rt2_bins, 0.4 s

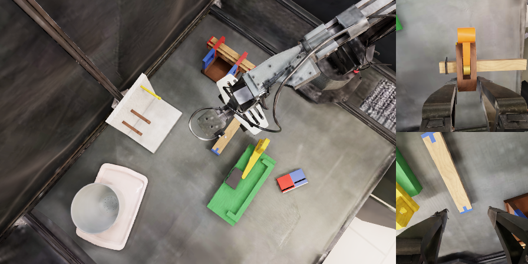R 127 -163 107, 0 0 -100, 96 -29 0, 51. L -180 153 126, 1 -6 -100, -99 15 -1, 24. Camera 97 35 766, 12 -14 -98, -77 -64 0

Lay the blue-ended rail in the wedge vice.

0 123 140 118 128 128 157 52 128 128 128 128 128 128 255
